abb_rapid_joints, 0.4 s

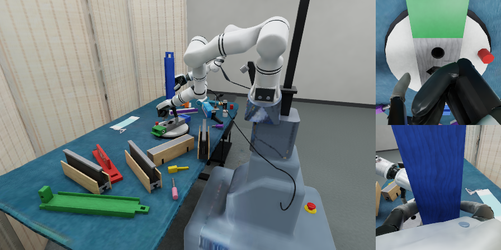R joints 62 -70 -1 -73 -60 36 63, 550 -175 212, 10 95 -30, 99 -13 -8, 60, tips -4 86 133, -14 136 153, -15 87 76, -34 79 72, -51 80 66. L joints -92 -102 -6 -71 -10 51 55, 479 -5 63, -7 -24 -97, 96 -28 0, 91, tips 6 69 143, 17 151 151, 21 87 84, 37 78 73, 54 80 67. Camera 1 906 486, 34 -85 -40, -93 -37 -1
T_ROB_R: MoveAbsJ [61.9,-69.7,-1.2,-72.9,-59.7,35.7,62.8], vmax, fine, tool0;
T_ROB_R: g_MoveTo 60.4;
T_ROB_R: Set_thumb [-4.2,85.8,132.9];
T_ROB_R: Set_index [-13.7,136.4,153.0];
T_ROB_R: Set_middle [-15.4,86.8,76.4];
T_ROB_R: Set_ring [-34.2,78.7,72.5];
T_ROB_R: Set_little [-51.4,80.2,66.2];
T_ROB_L: MoveAbsJ [-92.4,-101.9,-5.7,-71.2,-10.5,50.7,55.5], vmax, fine, tool0;
T_ROB_L: g_MoveTo 91.0;
T_ROB_L: Set_thumb [5.9,68.7,143.3];
T_ROB_L: Set_index [17.0,150.5,150.5];
T_ROB_L: Set_middle [21.2,86.7,83.7];
T_ROB_L: Set_ring [37.0,77.7,72.6];
T_ROB_L: Set_little [54.3,80.3,67.3];

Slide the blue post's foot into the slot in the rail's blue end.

T_ROB_R: g_MoveTo 14.8;
T_ROB_R: Set_thumb [-4.3,85.0,133.7];
T_ROB_R: Set_index [-13.8,135.5,152.9];
T_ROB_L: MoveAbsJ [-91.8,-104.6,-5.4,-68.1,-9.7,50.1,55.1], vmax, fine, tool0;
T_ROB_L: g_MoveTo 88.0;
T_ROB_L: Set_thumb [5.9,68.4,143.4];
T_ROB_L: Set_index [17.0,150.6,150.5];
T_ROB_L: Set_ring [37.0,77.7,72.5];
